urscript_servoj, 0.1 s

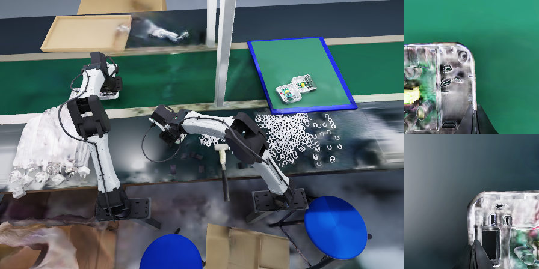R joints 57 130 102 -38 2 6, 295 131 51, 26 31 -92, 77 -64 0, 2. L joints 9 143 127 -51 4 8, 572 392 58, 39 0 -92, 0 -100 0, 2. Camera -162 0 928, 46 -2 -89, -6 -100 -1
servoj([0.9913, 2.2640, 1.7731, -0.6654, 0.0424, 0.1052]) # right
rq_move(250) # right
servoj([0.1591, 2.4967, 2.2156, -0.8865, 0.0624, 0.1477]) # left
rq_move(250) # left

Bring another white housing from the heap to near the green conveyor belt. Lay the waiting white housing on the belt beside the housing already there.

servoj([0.9892, 2.2559, 1.7762, -0.6621, 0.0431, 0.0947]) # right
rq_move(255) # right
servoj([0.1533, 2.5004, 2.2262, -0.8935, 0.0612, 0.1537]) # left
rq_move(255) # left
